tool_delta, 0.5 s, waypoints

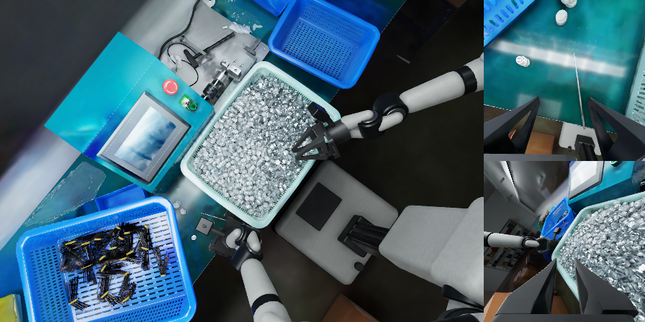R 148 785 110, -86 27 -43, -14 68 72, 30. L -65 989 -107, -37 92 16, 43 1 90, 82. Camera 1003, 0 99 11, 100 0 0

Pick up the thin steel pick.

R500500500500500500499 L500500501500500501443
